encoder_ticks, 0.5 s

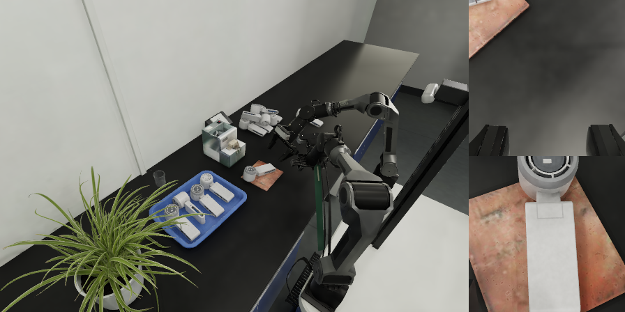R joints 16 112 -78 43 41 -83, 414 -75 111, 32 54 -78, 93 -34 14, 69. L joints -52 91 -71 3 49 -13, 239 -8 171, 33 -33 -88, -67 -74 2, 40. Camera 0 741 842, 48 -60 -64, -78 -62 0
2235,3323,1158,2533,2519,1105,69,1453,3079,1242,2078,2606,1905,40

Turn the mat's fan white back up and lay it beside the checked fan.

2248,3329,1162,2552,2516,1093,70,1427,3074,1278,2126,2555,1853,39
